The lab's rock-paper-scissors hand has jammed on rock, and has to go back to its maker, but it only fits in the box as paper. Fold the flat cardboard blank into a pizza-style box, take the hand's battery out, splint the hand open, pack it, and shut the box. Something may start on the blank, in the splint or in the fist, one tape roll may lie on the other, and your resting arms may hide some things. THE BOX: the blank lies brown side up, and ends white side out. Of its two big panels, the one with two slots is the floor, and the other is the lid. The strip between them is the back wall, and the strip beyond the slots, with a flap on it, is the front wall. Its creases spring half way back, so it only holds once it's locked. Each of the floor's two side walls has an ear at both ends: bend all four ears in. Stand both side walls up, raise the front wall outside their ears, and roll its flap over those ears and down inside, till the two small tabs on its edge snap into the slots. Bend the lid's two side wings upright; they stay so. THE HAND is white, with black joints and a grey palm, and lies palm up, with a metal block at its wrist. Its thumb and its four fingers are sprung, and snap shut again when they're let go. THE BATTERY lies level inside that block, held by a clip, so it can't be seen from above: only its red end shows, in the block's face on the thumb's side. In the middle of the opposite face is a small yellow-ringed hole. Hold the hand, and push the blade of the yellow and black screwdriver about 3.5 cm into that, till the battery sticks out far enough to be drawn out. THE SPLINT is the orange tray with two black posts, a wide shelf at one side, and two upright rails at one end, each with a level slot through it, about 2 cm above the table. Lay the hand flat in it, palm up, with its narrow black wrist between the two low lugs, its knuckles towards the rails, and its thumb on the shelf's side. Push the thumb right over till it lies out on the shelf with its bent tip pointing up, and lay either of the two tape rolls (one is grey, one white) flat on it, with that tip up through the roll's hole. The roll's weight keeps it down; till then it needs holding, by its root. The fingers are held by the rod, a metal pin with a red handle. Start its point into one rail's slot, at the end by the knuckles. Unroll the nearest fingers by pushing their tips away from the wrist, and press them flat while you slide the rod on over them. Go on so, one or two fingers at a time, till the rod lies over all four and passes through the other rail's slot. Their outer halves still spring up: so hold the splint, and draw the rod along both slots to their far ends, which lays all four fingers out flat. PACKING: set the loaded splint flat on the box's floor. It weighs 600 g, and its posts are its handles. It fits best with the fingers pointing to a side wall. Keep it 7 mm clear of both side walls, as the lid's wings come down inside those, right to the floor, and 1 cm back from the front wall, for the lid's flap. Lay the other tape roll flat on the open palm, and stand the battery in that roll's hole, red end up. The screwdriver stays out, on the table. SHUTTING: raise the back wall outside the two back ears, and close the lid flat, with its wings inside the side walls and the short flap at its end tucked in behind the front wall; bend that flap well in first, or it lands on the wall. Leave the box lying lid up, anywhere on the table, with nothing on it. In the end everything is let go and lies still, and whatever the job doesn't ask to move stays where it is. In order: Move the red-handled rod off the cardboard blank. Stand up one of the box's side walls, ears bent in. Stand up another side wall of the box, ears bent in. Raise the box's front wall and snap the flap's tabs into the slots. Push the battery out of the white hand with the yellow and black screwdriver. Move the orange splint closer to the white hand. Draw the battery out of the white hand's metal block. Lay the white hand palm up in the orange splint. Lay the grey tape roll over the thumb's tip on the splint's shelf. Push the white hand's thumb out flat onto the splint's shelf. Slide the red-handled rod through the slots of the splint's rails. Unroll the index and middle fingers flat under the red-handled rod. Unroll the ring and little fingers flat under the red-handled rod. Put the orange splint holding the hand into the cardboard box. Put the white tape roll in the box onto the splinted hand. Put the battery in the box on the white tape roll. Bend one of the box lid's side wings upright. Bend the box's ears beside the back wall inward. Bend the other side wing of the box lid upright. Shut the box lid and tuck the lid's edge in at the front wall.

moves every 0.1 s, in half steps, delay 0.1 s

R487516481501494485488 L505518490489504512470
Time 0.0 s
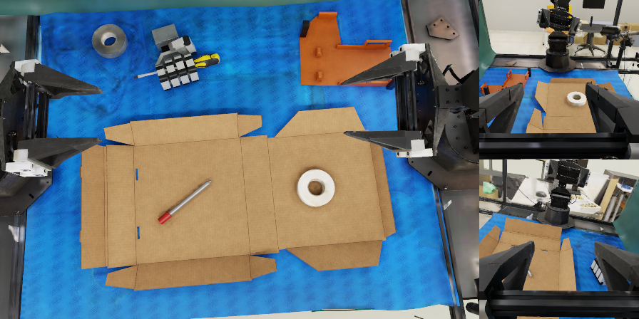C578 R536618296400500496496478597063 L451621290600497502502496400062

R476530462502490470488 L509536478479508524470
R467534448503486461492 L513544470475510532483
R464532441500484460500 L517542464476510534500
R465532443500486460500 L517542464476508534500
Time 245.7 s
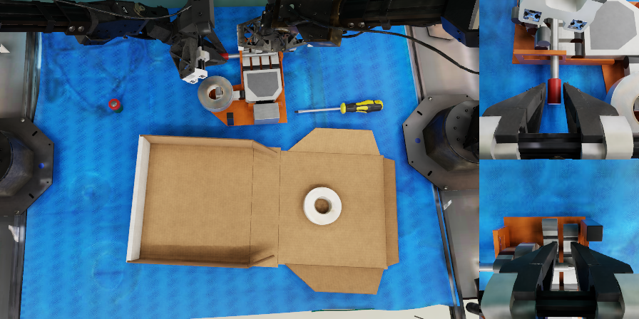C578 R519687359501595532600496508013 L490687346572569499504494400013

R502498506 L523498500
R502498506 L521498499
R502498506 L523498500
L526498501
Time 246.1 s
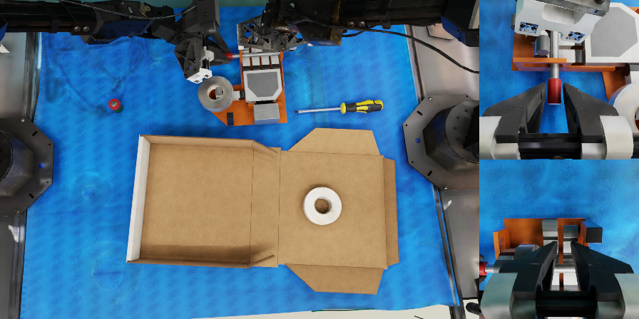C578 R519687359501595532600496507013 L492688346572569499504494400013

L522498501
L515498499
L513498500
L510498499
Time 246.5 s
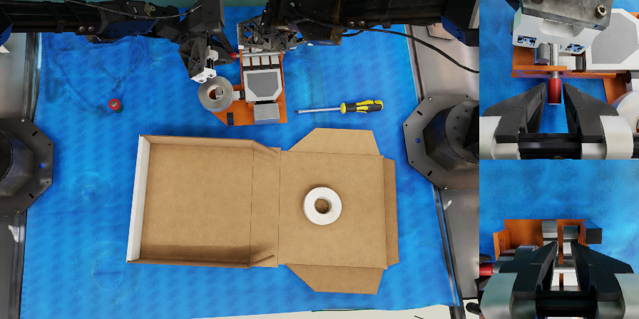C578 R519687360501595532600497507013 L494688346572569499504494400013

L509498501
L508498499
L508498499
L508498499
L508498499
L508498499
L508498499
L506498498
hold
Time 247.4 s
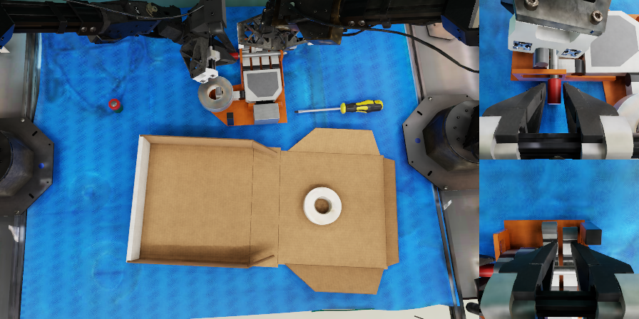C578 R519687360501595532600497507013 L495688346573569499504494400013

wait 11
R500480500
R500460500
R498442501
R491432499
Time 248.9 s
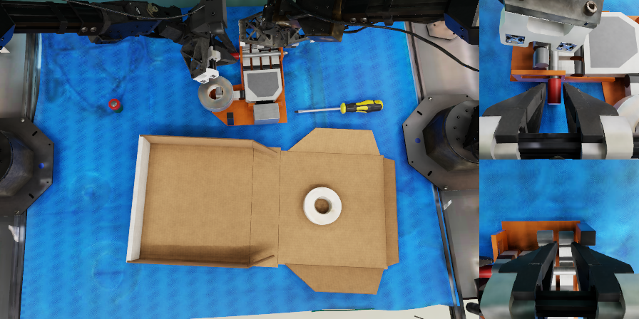C578 R520685361503595531600495507013 L495687346573569499504494400013

R487432492499496504500
R485434488499492504500
R486448479498484505533
R486458473496476506533
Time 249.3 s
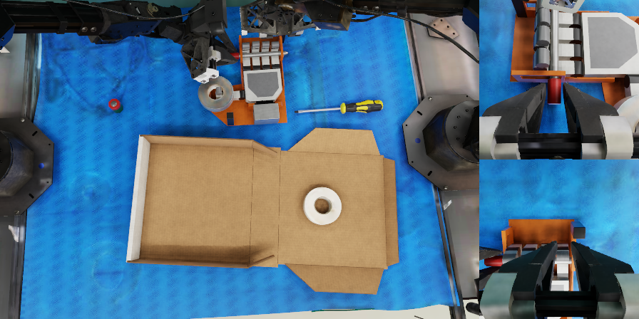C578 R521676361503595531599494509020 L495687346573569499504494400013

R487472462496466506520
R490482455493460505500
R490492448493456505500
R491494444493456505500
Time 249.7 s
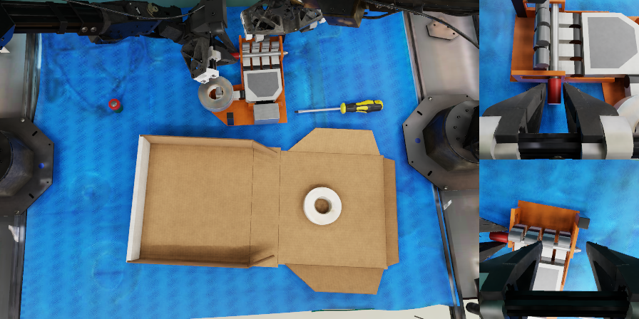C578 R519672358496596527596496529045 L495687346573569499504494400013

R490496442493456505500
R489494440494456506500
R489494440496456506500
R489494440496454508500
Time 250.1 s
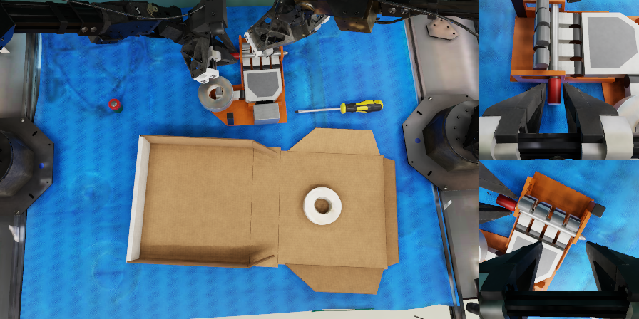C578 R518672352489597522585498552045 L495687346573569499504494400013

R489496438496454508500
R489496440498456507500
R491496439498456507500
R490496438499454509500
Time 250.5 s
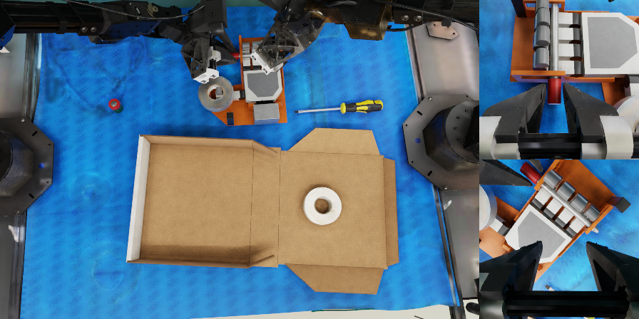C578 R516672345482597517568500573045 L495687346573569499504494400013

R491496439499456509500
R491498439499456509500
R492498441501456510500
R493498439501458510500
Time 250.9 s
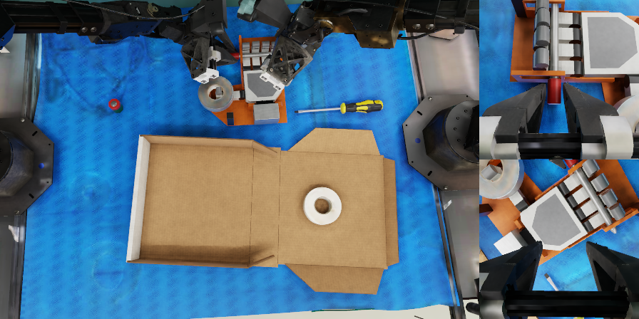C578 R515672337474596512546501589045 L495687346573569499504494400013

R491496439502458512500
R493496439502458512500
R493498439504458511500
R494498441504458511500
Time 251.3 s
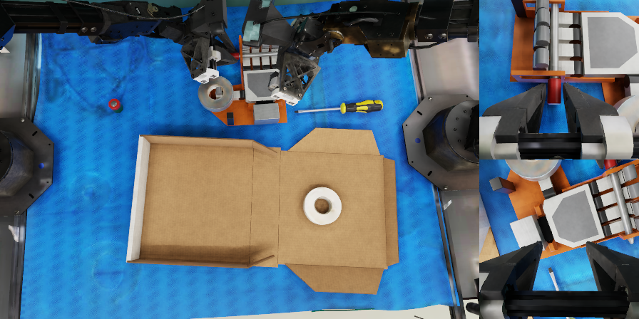C578 R514671330467594507522500597045 L495687346573569499504494400013

R494500441504458511500
R494502443504460511500
R495500455503474508500
R496510465499486504500
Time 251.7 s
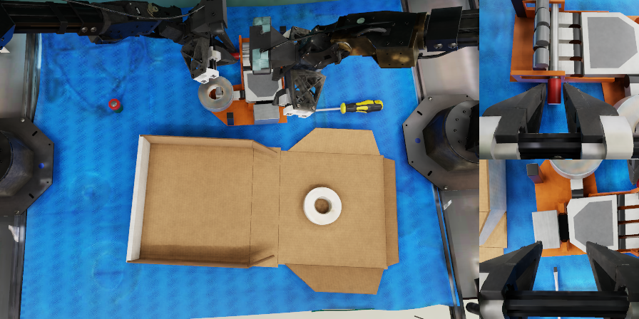C578 R513671322461592503499496600045 L495687346573569499504494400013

R497518473499492503500
R498520475498494501500
R498522475
R498526475
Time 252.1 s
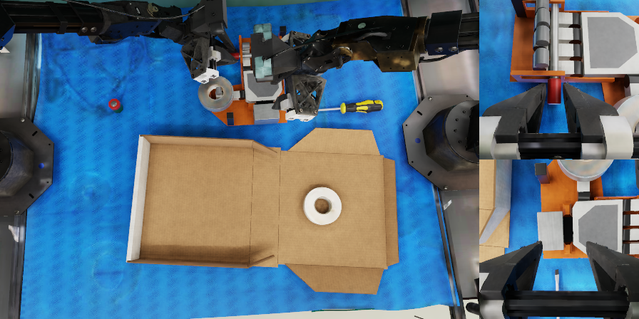C578 R513672321459591502495495600045 L495687346573569499504494400013

R498526475498494501500
R497526473498494501500
R498520475
R499516475
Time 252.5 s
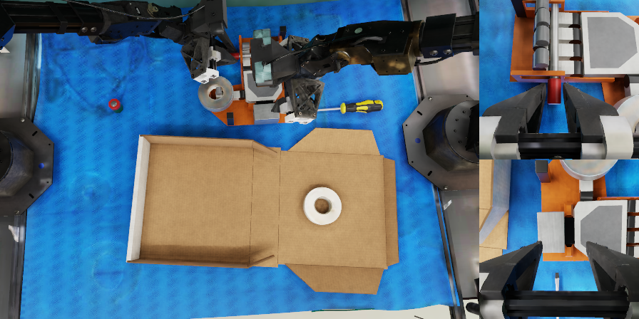C578 R513675321458591502494495600045 L495687346573569499504494400013

R500512477
R500512477
R500510477
R498510477
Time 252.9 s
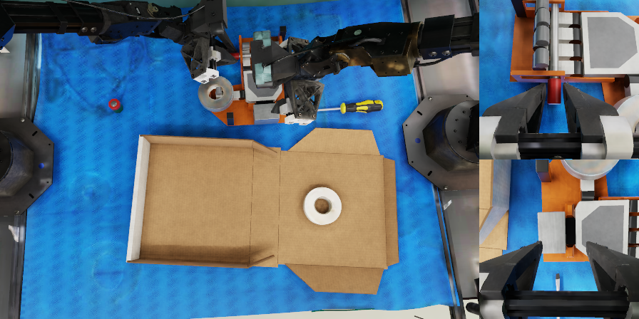C578 R513676320458591502494495600045 L495687346573569499504494400013

R498506484
R500506487
R500506487
R500506487
R500504487
R500504487
R500506487
R500506487
R500506487
R500504487
R500504487
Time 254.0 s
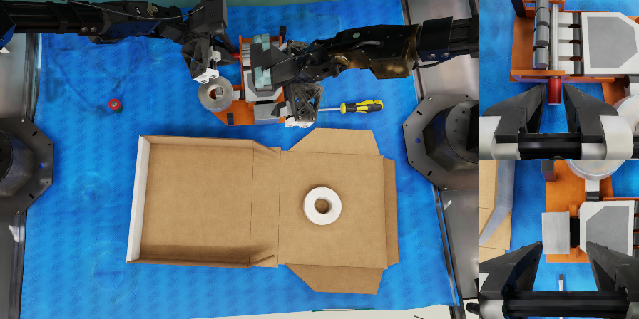C578 R512676319459591501493496600045 L495687346573569499504494400013

R499504492
R499504492
R499504492
R499502492
R499502492
R499502492
R499502492
R501504491
R501502496
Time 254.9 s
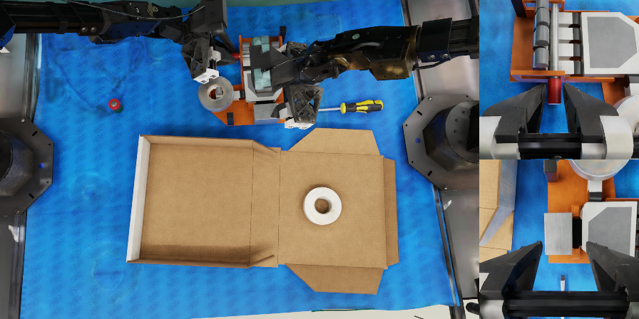C578 R512676318459591501493496600045 L495687346573569499504494400013

R501502496
hold
R501504497
R501510496
R500518494
R499526492497498499500
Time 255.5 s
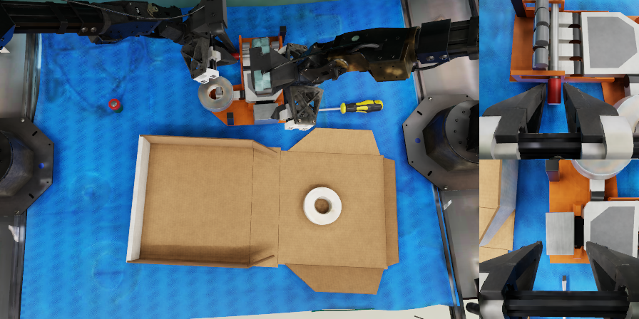C578 R512677318459591500493496600045 L495687346573569499504494400013

R500528494
R500524494
R501522497
R499518498
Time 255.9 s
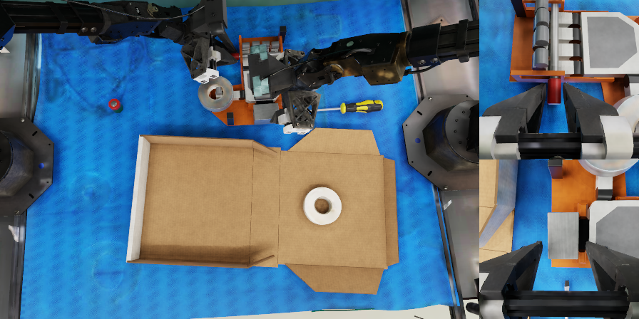C578 R512682317459591499492497600045 L495687346573569499504494400013

R499518498
R501516497
R501514497
R501514497
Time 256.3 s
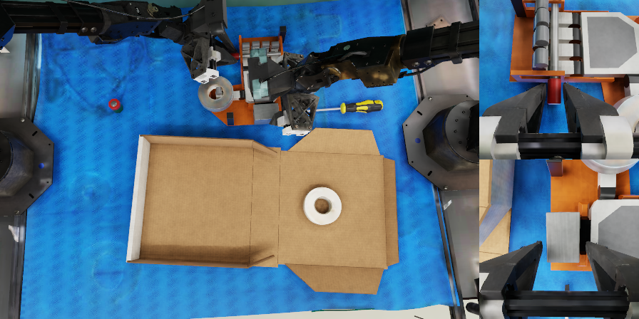C578 R512684317459591499492497600045 L495687346573569499504494400013

R501510497
R501504497
hold
hold
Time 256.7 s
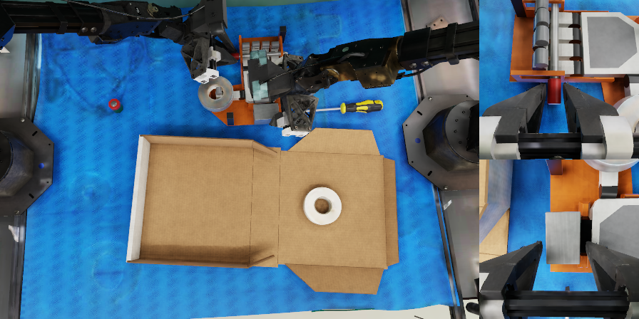C578 R512686317459591499492497600045 L495687346573569499504494400013

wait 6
R500500500500500500460
R500500500500500500460
R500500500500500500467
R500500500500500500467
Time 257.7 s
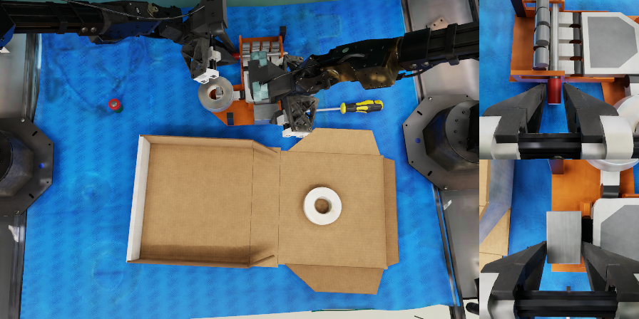C578 R512686317459591499492497600034 L495687346573569499504494400013

R500500500500500500467
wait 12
R501500497 L500500506
R500500494 L500500513
R500500489 L500500519
R500500487 L500500523500496500490
R500500483 L499500528
R501500480 L499500532502494499490
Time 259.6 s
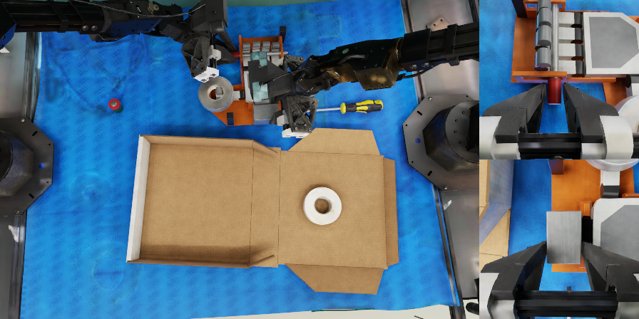C578 R512686316459591500493497600034 L495687346573569498503494400013

R503500478 L498502535502494499490
R501500474 L497500539502492499490
R501498472 L495500544502490499490
R499498468500494500490 L491500548500488500490
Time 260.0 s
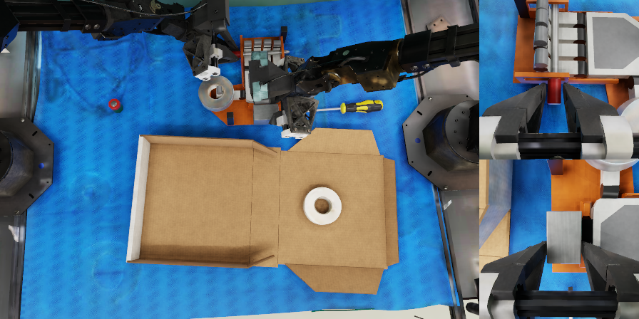C578 R512686316459591500495497600034 L496688347572569498503494400013

R501500466500492500490 L491500552500488500490
R500498464500492500490 L488500555502488499490
R500500464500492500490 L487502547502490499490
R500498464500490500490 L486502545500490500490
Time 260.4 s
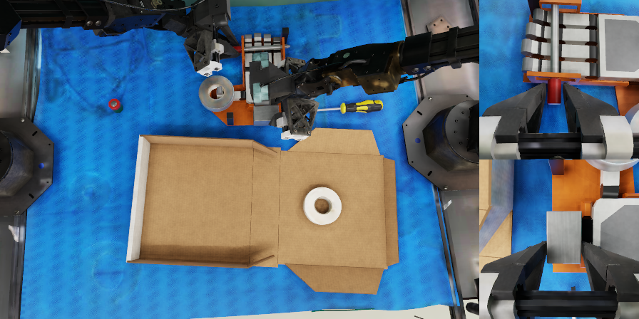C578 R512686315458591501496497600034 L496688351572569500505494400013

R502500470500492500490 L494500538500492500490
R502500470500492500490 L494500536500492500490
R501498472500492500490 L491500535499490498490
R500498470499492498490 L491500535501490497490
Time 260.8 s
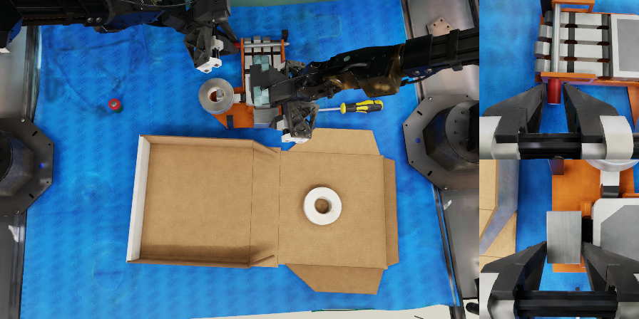C578 R512686314458591501496497600034 L496688352572569500505494400013

R500498470499492498490 L491500533501490497490
R503500471499492498490 L489500534500490500490
R503500471499492498490 L489500534500490500490
R503500471499492498490 L489498534502490499490
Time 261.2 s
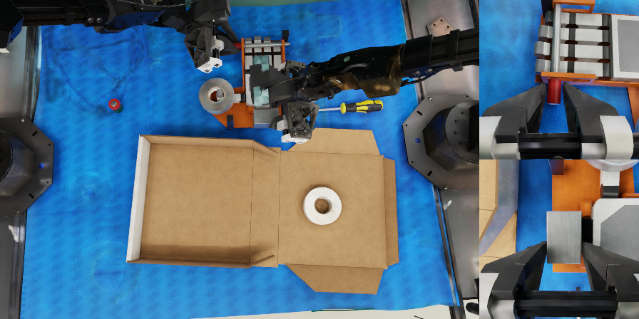C578 R512686314458591501496497600034 L496688352573569500505494400013

R503500471499492498490 L489500534500490500490
R503500471499492498490 L489500534500490500490
R503500471499492498490 L489498534502490499490
R503500471499492498490 L489500534502490499490
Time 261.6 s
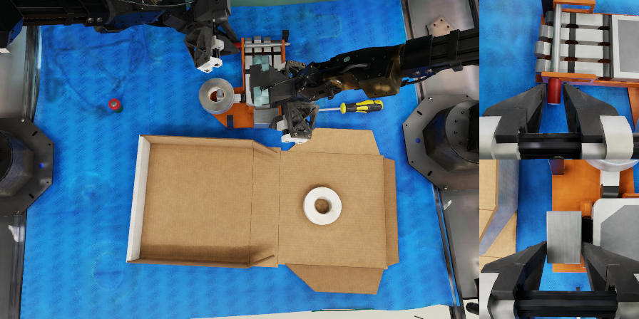C578 R512686314458591501496497600034 L496688352572569500506494400013

R502500476499492498490 L490500527502492499490
R502500482499492498490 L493498522502490499490
R502500487499492498490 L495500517500490500490
R500500489499492498490 L496500512500492500490
